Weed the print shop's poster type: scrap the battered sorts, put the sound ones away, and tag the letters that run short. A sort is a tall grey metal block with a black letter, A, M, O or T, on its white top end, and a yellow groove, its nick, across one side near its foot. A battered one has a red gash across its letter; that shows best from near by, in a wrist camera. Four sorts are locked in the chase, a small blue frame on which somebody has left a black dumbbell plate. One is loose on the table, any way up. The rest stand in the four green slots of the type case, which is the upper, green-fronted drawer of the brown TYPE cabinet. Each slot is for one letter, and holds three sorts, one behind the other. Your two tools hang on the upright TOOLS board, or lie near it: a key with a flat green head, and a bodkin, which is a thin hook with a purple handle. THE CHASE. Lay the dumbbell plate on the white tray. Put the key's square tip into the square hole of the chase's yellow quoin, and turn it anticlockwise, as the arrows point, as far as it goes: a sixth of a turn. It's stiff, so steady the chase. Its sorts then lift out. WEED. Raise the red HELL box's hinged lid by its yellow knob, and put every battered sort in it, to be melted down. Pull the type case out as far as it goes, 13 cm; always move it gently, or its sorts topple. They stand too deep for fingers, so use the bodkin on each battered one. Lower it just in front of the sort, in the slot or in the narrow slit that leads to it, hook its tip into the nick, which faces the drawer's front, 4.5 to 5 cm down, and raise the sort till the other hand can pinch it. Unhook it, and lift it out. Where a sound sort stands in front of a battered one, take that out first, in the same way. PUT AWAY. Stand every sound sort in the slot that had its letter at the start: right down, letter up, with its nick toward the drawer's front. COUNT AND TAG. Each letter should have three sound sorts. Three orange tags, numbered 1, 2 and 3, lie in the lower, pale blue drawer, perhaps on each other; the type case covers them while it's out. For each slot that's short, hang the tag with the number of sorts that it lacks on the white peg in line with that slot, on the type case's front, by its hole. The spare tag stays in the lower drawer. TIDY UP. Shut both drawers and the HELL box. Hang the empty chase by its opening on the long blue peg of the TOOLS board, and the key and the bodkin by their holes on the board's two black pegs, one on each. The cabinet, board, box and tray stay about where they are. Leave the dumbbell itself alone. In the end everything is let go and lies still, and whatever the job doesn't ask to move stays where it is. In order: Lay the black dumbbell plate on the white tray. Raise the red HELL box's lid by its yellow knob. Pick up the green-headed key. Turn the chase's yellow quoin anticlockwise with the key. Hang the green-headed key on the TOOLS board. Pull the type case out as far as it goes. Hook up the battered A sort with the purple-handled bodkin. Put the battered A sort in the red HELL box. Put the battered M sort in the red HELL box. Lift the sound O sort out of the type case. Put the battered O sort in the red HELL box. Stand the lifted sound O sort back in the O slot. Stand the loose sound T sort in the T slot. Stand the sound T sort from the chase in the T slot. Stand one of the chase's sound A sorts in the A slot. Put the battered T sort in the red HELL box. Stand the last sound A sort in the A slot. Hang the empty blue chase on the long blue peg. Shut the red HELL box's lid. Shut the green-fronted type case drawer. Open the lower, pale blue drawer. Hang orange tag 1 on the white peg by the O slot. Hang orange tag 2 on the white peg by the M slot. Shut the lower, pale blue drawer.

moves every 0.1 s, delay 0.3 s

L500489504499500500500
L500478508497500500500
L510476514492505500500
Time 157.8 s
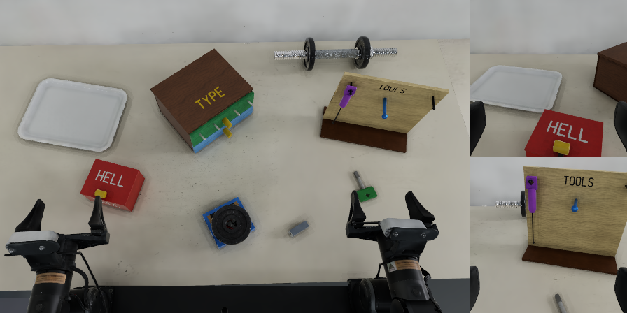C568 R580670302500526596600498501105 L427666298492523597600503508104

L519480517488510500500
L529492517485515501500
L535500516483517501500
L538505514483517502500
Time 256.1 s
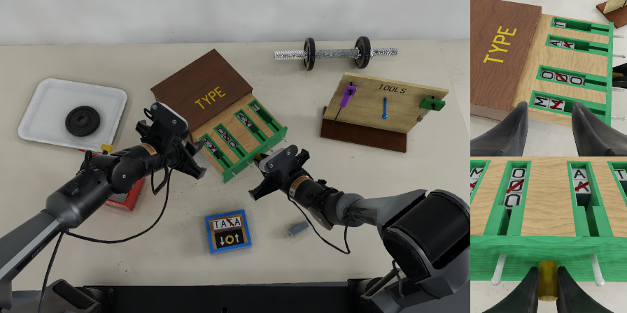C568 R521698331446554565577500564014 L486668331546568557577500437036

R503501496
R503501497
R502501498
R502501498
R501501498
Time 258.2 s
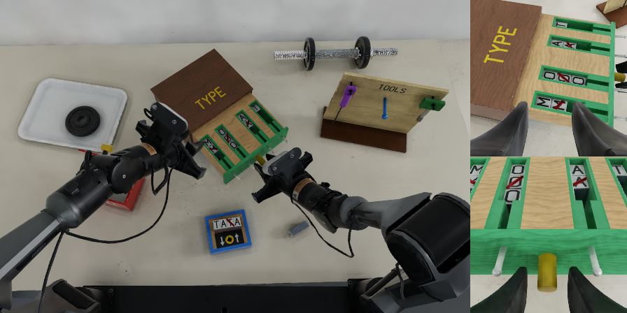C568 R523694328446552566577500564031 L486668331546568557577500437036

R542473513502519493500
R543479518500521495500
R541483521500521497500
R531490516500516498500
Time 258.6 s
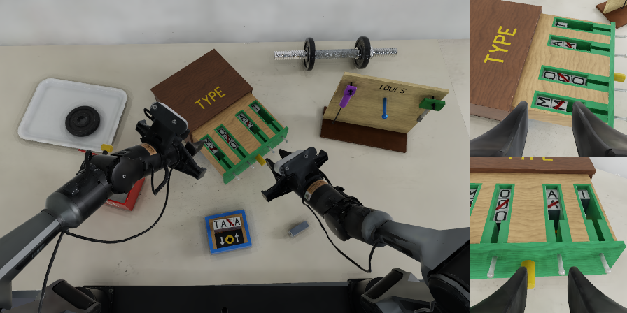C568 R534684330459551575585493551031 L486668331546568557577500437036

R530492516499516499500
R532492519499518500500
R527493515499514500500
R529494516498515501500
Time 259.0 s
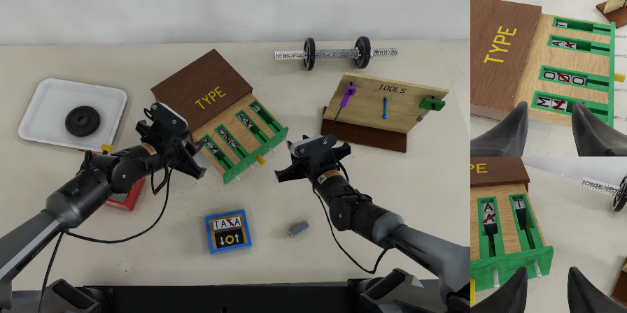C568 R545680337477551583594490533031 L486668331546568557577500437036

R531494518497517501500
R525496515497514501500
R526498515496514502500
R526498515496514503500
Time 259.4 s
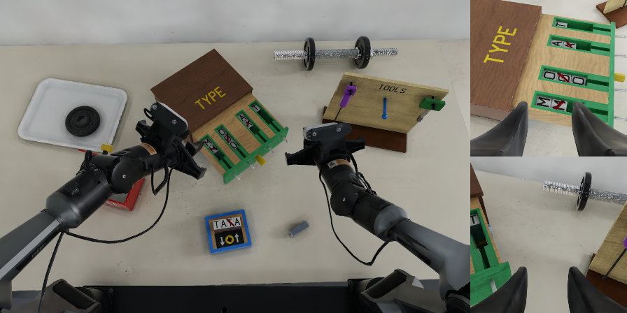C568 R554676344492551586599492514031 L486668331546568557577500437036

R524498515496513502500
R520499512496511503500
R517500510496509503500
R515500509497507503500
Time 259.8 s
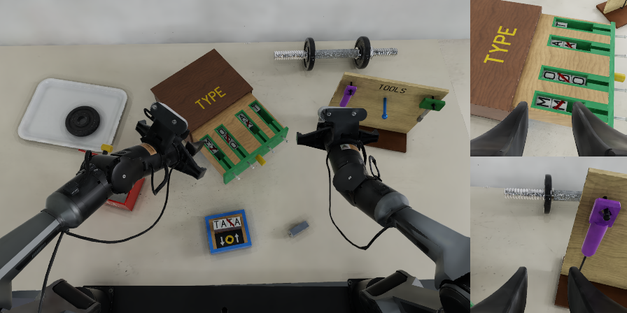C568 R562674350505553585600495497031 L486668331546568557577500437036

R511500508497506502500
R508501506497504502500
R504502504498502502500
R504502504498502502500
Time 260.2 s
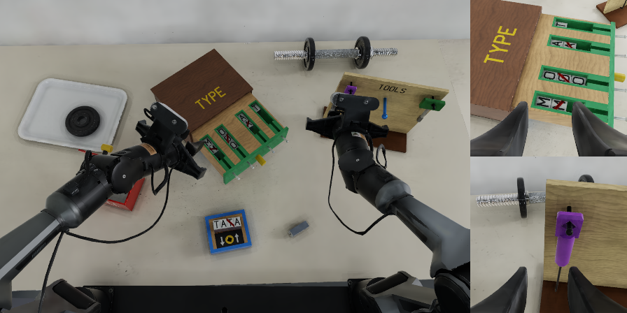C568 R567673353512555583599497487031 L486668331546568557577500437036

R504502505498502502500
R505501506498502502500
R505501505499502502500
R502502504
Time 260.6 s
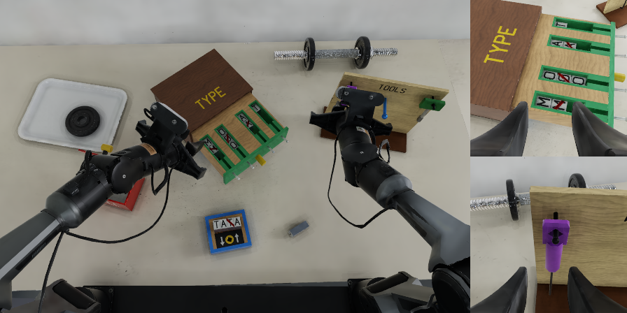C568 R569672354515556582599498483031 L486668331546568557577500437036

R499503502
R498503502
R498503502
R498502501
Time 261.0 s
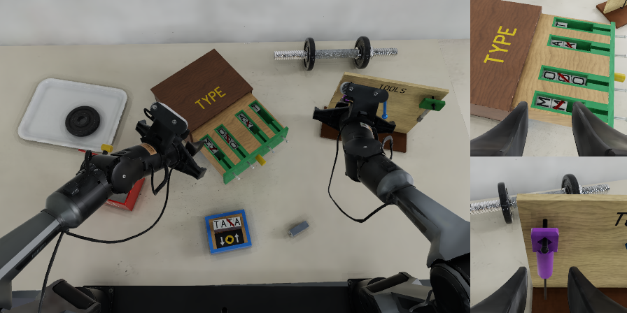C568 R571672355516556581598499481031 L486668331546568557577500437036

R498502501
R498502501
R498501501
hold
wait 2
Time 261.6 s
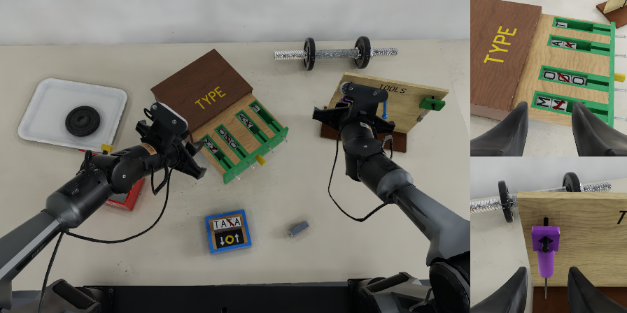C568 R571673355515557581598500481031 L486668331546568557577500437036

hold
R502505507501500499500
R504510513503500499500
R505512518
R504512519
R503508516
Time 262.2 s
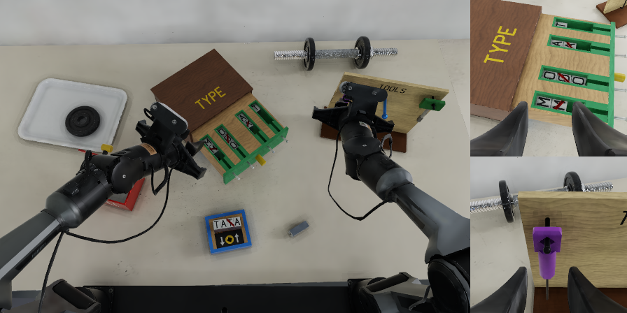C568 R571674357516556581598500481031 L486668331546568557577500437036

R502505512
R501502507
R501500503
hold
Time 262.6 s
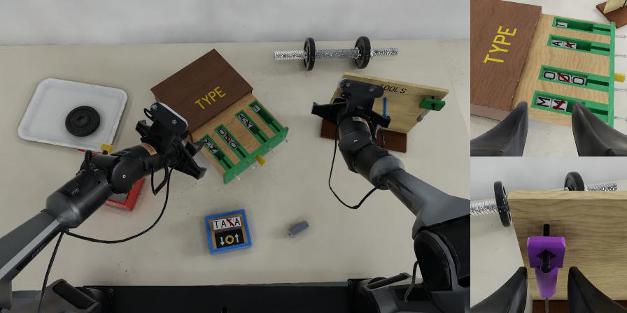C568 R572678362516555582598500481031 L486668331546568557577500437036

hold
R500499500500501500476
R500499500500501500476
R500499500500500500488
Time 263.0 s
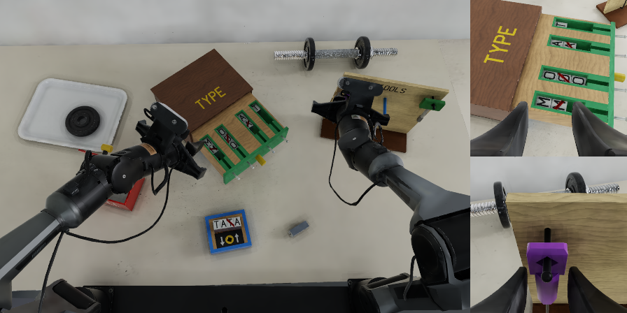C568 R572679363515555582598500482025 L486668331546568557577500437036

R500500500500500500493
R500500500500500500493
R500500500500500500493
R500498500
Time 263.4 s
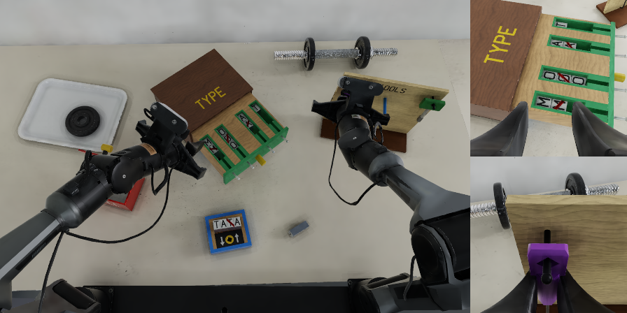C568 R572678363515555582598500481015 L486668331546568557577500437036

R500496500
R500496500
R500496500
R498496496
R495496492
R495496489
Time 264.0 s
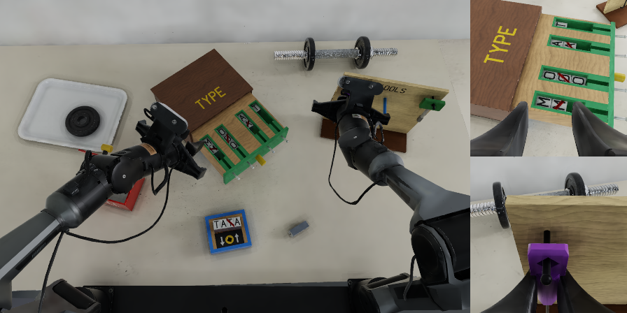C568 R572678363516556582598499481015 L486668331546568557577500437035

R496497486
R499498488
R500497489
R499497489
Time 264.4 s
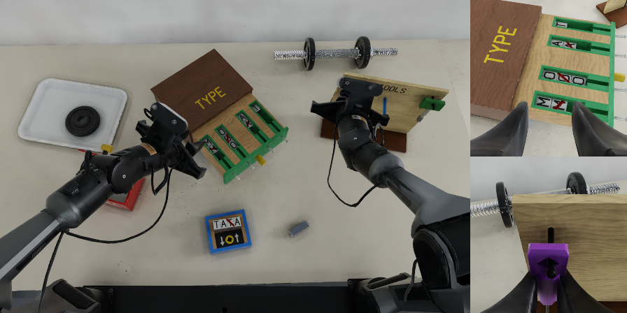C568 R571678361515556582598501481015 L486668331546568557577500437035

R499497489
R499497489
R499497488
R500497489
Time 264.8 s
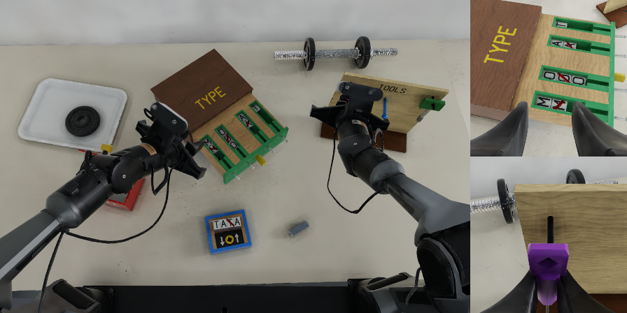C568 R571678359515556582598501481015 L486668331546568557577500437035

R501498492
R502498495
R503499496
R502499496
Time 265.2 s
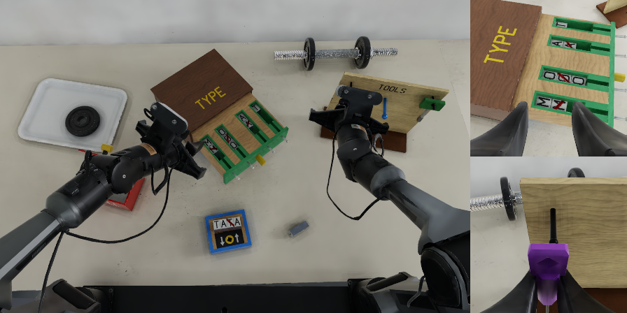C568 R570677357515556582598501482015 L486668331546568557577500437035

R502499496
R502498497
R501499498
hold
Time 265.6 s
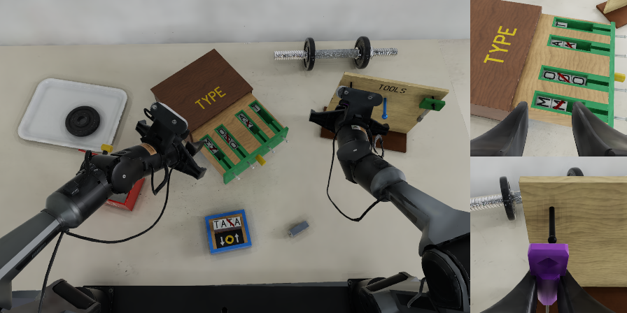C568 R570677356515555582598500481015 L486668331546568557577500437035

hold
hold
hold
R494492498502496500490 L506503503503500502500
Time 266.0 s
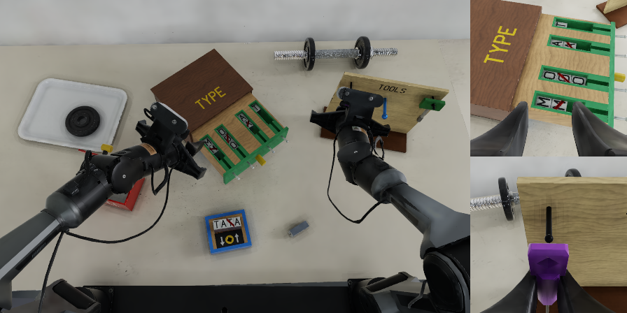C568 R570676356516555582598500481015 L486668331546568557577500437035

R488485496505493500490 L512506506505501504500
R479476494508489500490 L517508510507501503500
R472470493509486500490 L519509512507501502500
R473473494508487500490 L518505512507501500500
R472472493508487500490 L521506514508502498500
R471472492509486500490 L526508517509504497500
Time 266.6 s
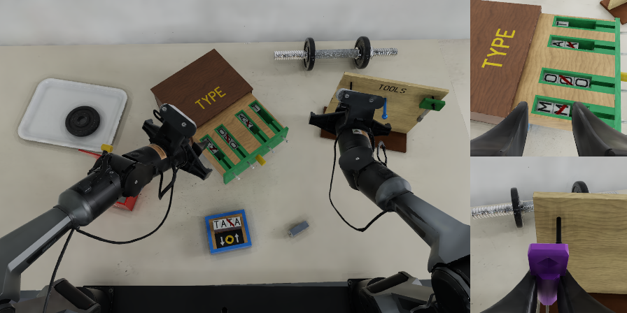C568 R566669354509548587599501489015 L489672333543567560576508436035

R472474492508487501490 L526508517509504497500
R469475492508485500490 L524506516508503496500
R466475491507484499490 L521503516507503496500
R469479492506485499490 L517501514506502495500
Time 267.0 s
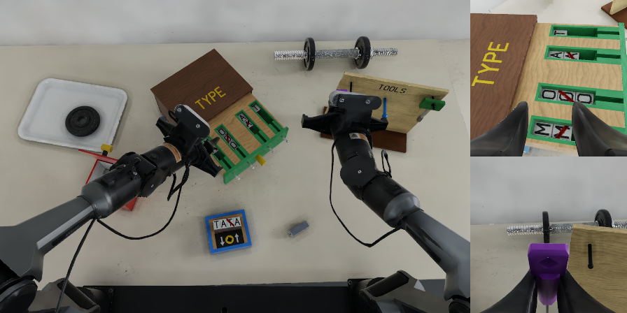C568 R557658351495537593600502504015 L496677339546562563574513434035

R464485491505484498490 L519502514503504493500
R459490491504481496490 L521503514502506491500
R468495493502486496490 L517500511501505492500
R469501493500486495490 L517501511499507491500
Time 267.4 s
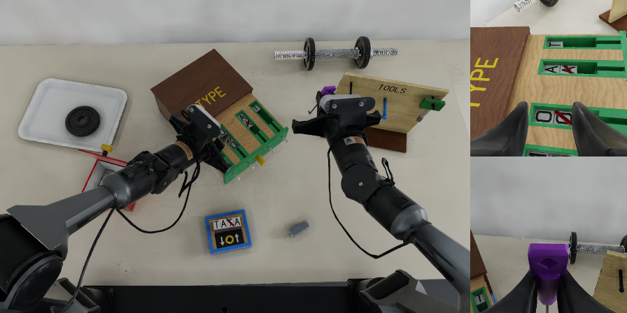C568 R547651348480530593598499521015 L501681343551557564571514431035

R466505493499485493490 L519503514497508490500
R466508495500484495490 L519503513496508490500
R468510497501485498490 L517502510496508491500
R470511498501485502490 L511499506498505494500
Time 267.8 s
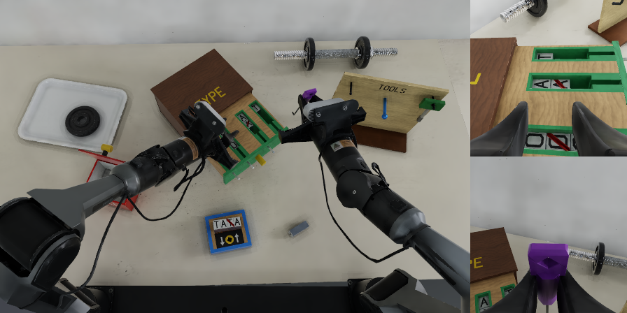C568 R537651345467530590593493536015 L506683347560554559566507426035

R473513498500485502490 L506496504499502496500
R481510499499489502490 L503495502
R485509500498491502490 L502494502
R488508501497492502490 L502494503
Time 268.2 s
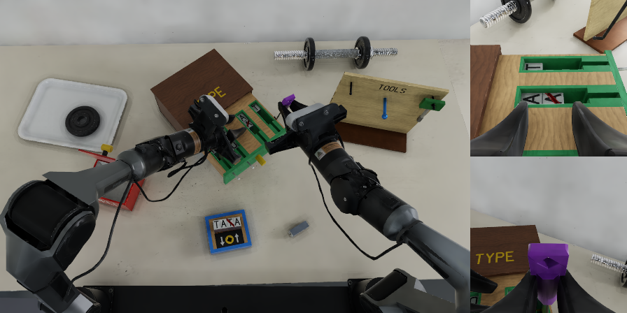C568 R528654343454529584586493550015 L509685348566552554562502422035

R489508501497493502490 L502494503
R490506501497494502490 L501495502
R492503502499495501490 L501497501
R495503504499497501490
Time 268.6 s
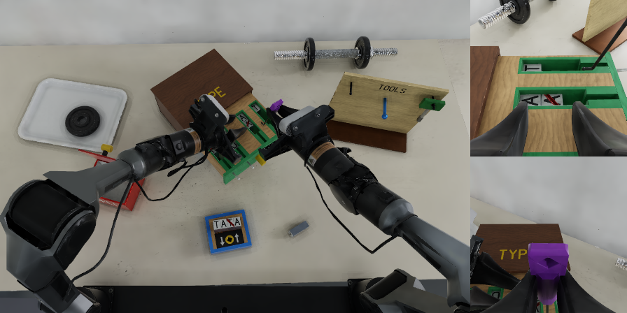C568 R524657341445531577581496559015 L510684349566552554563501422035

R496505505
R496506505499498501490
R497505505
R499503504
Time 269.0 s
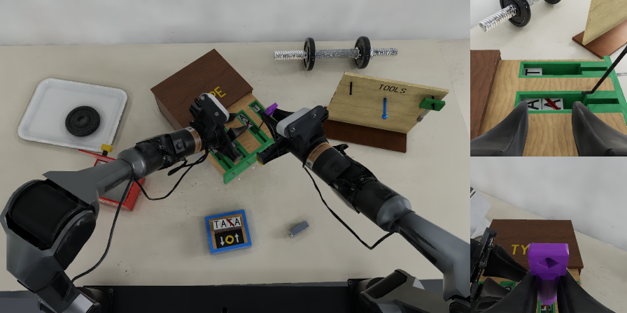C568 R522659341442531575578497562015 L510684349567551554563501422035

R500502504
R501502504
R501502504
R501502504
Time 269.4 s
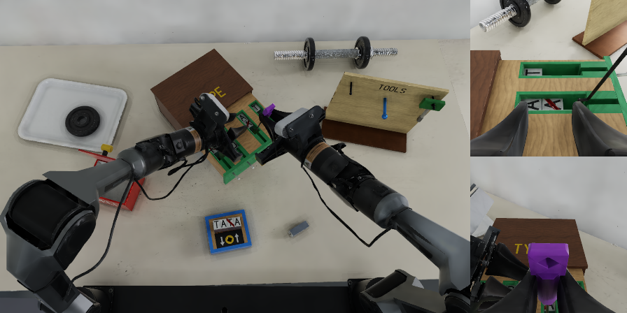C568 R521659341440531574577498563015 L510684349567551554563501422035

R500501503
R500500502
R499498502
R499497501
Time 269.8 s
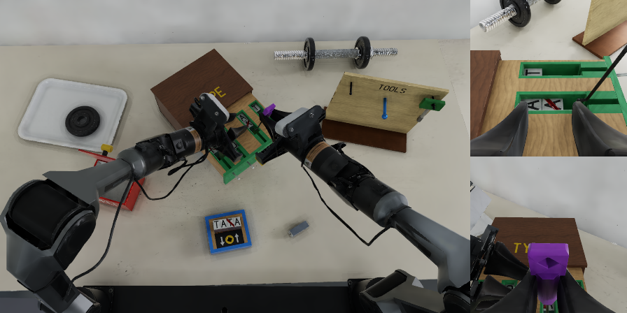C568 R521660341441532574578498563015 L510684349567551554563501422035

R500498501
hold
hold
hold
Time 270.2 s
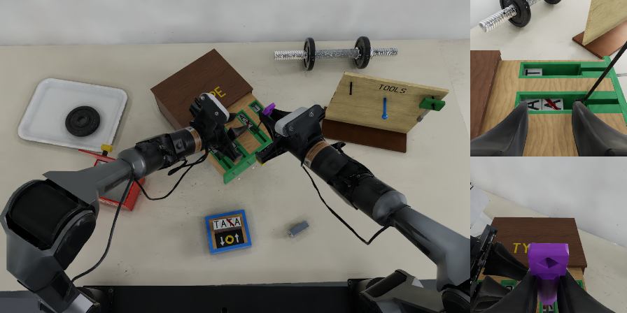C568 R521660342441532574578498563015 L510684349567551554563501422035

R500500502500499501490
R501502504
R501506503
R500510501
R500515499
R502520498
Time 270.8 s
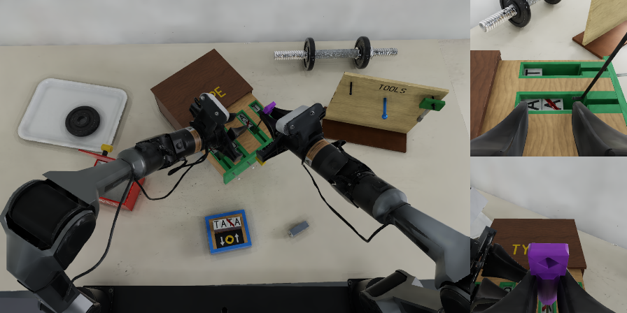C568 R521660343440531574577499564015 L510684349567551554563501422035

R503526497
R503527498
R502526498499500499490
R500523498
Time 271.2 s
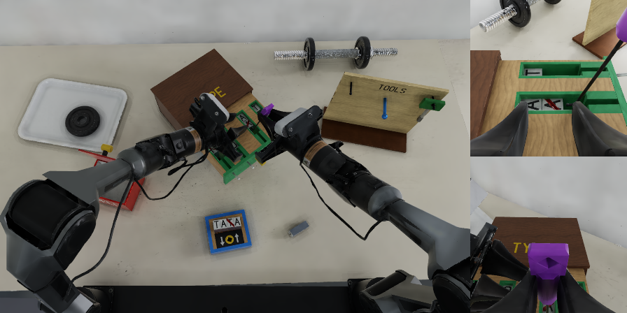C568 R521665343439530573576499565015 L510684349567551554563501422035

R500519499
R500516499
R501512499
R501508498
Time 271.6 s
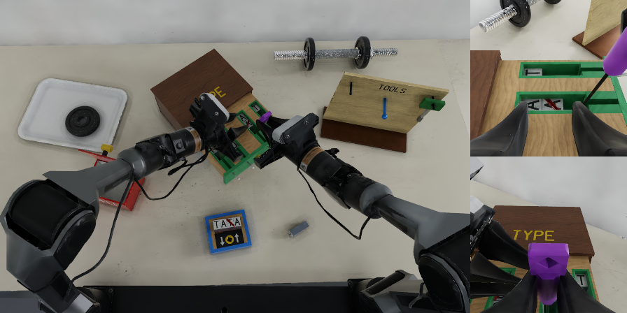C568 R520671343438530573576499565015 L510684349567551554563501422035

R500506499499500500490
R499505500500500501490
R498504501501500502490
R497503502
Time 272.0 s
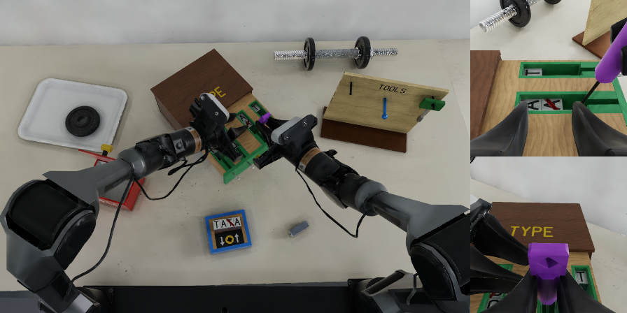C568 R520673344438530573576499565015 L510684349567551554563501422035

R499502501
hold
R499499501502501501490
R498497502503501502490
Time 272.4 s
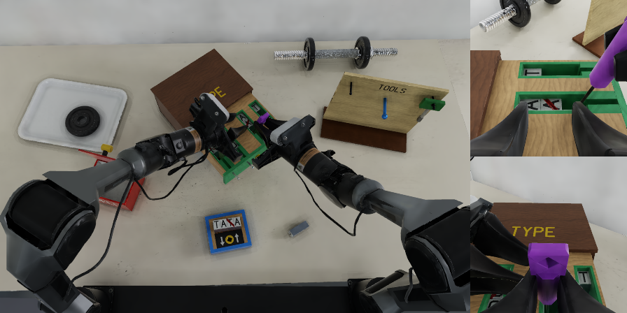C568 R519674344438529572576500565015 L510684349567551554563501422035

R499494502503501502490
R499491501503501502490
R500489500504501502490
R502487500504501503490
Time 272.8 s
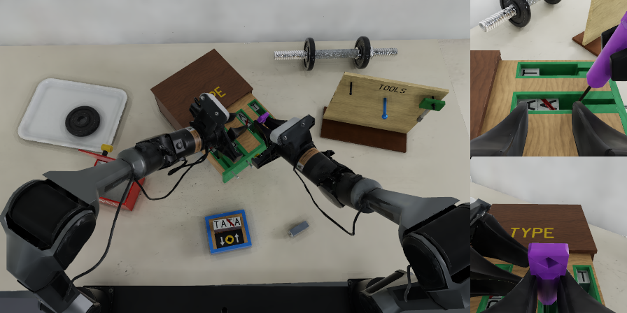C568 R519674345438528573576500565015 L510684349567551554563501422035

R502486500505501503490
R502484499505500503490
R502482496506500504490
R503480495506500504490
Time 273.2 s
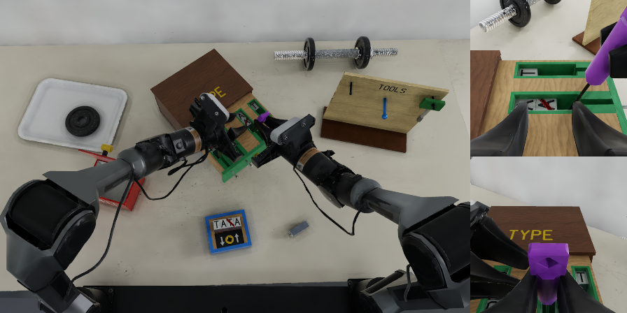C568 R519673345438527574576500564015 L510684349567551554563501422035

R503480494506500504490
R504481494506500504490
R503485496505500503490
R502488497503500502490
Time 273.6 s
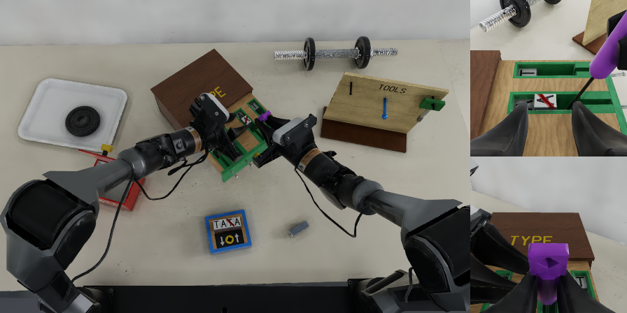C568 R520670344437523575576500564015 L510684349567551554563501422035

R501491497502500502490
R501491498
R501493498
R501493498
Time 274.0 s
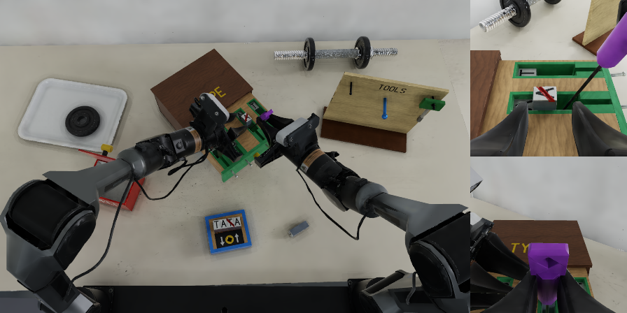C568 R520668344437521575577500564015 L510684349567551554563501422035

R501494498
R501496499
R500498499
hold
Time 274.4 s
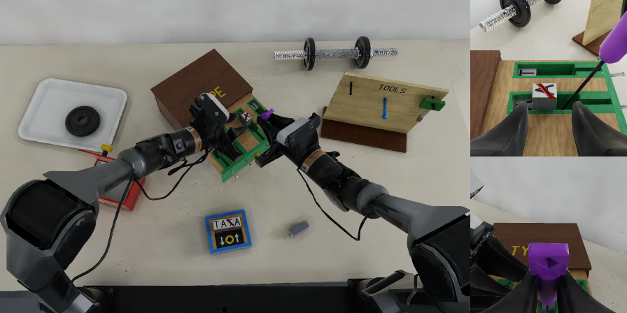C568 R521667344437519575577500564015 L510684349567551554563501422035

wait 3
L500500505
L500500509
L500501508
L499505504
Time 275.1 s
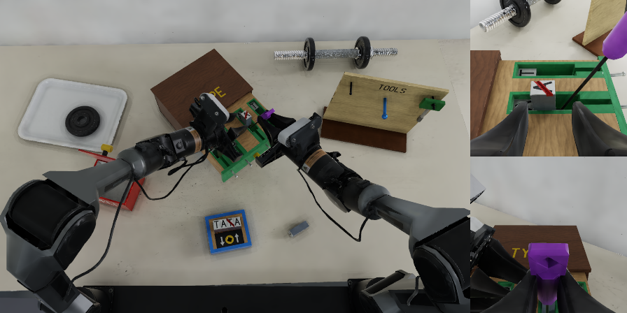C568 R521666344437519575577500564015 L510683349567551554563501422035

L503510502
L507511502
L507510502
L507510502
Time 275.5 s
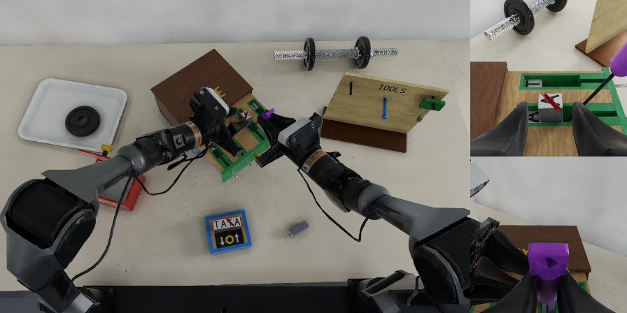C568 R521666344437519575577500564015 L511681352567549555563501422035

L507509503
L507510503
L508509503
L508509503
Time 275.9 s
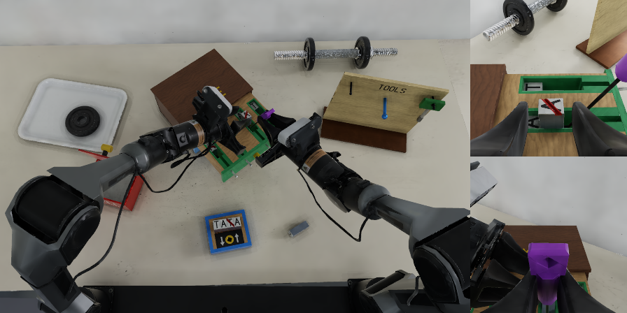C568 R521666344437519575577500564015 L513682353567550555563502422035

L507509502
L504509500
L502509498
L501509498
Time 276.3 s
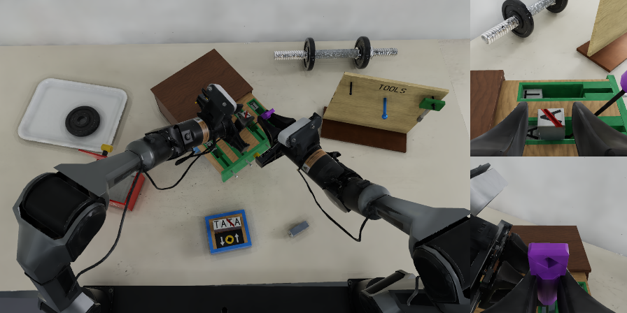C568 R521666344437519575577500564015 L514682355567549555563502422035

L501508498
L501508498498500501476
L501507499498500501476
L501505499499500500489
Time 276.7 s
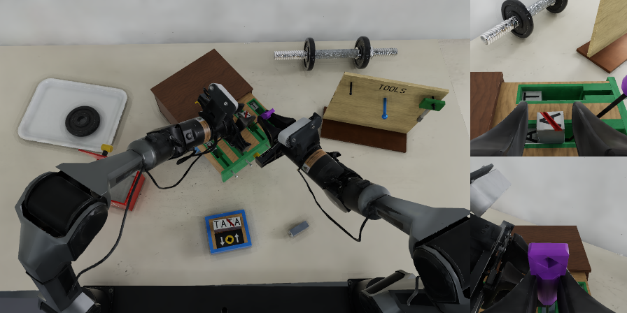C568 R521666344437519575577500564015 L515683355567550555563502422035

L501504499499500500491
L501504499500501501491
L501503499500501500491
L501503499
